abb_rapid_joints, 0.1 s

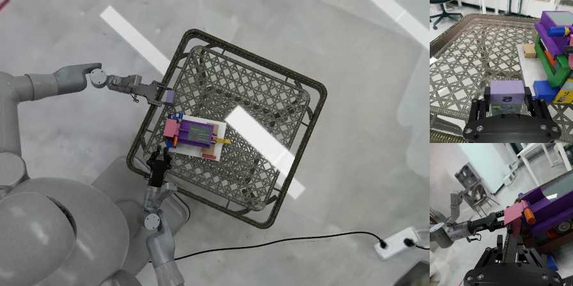R joints 6 39 -71 -109 51 -32 -22, 355 23 138, 83 56 1, 47 -68 -56, 19. L joints -58 54 102 -72 -72 -28 -30, 509 173 80, 54 -80 -26, -83 -56 1, 50. Camera 414 -191 1491, 7 7 -99, 71 -70 0
T_ROB_R: MoveAbsJ [6.2,39.1,-70.5,-109.4,51.3,-32.3,-22.4], vmax, fine, tool0;
T_ROB_R: g_MoveTo 19.0;
T_ROB_L: MoveAbsJ [-58.4,53.7,102.4,-71.9,-71.8,-27.7,-29.5], vmax, fine, tool0;
T_ROB_L: g_MoveTo 49.6;

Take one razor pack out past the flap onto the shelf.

T_ROB_R: MoveAbsJ [6.2,39.2,-70.6,-109.5,51.4,-32.2,-22.6], vmax, fine, tool0;
T_ROB_R: g_MoveTo 17.7;
T_ROB_L: MoveAbsJ [-57.9,53.2,102.4,-71.0,-72.1,-28.8,-29.8], vmax, fine, tool0;
T_ROB_L: g_MoveTo 6.9;
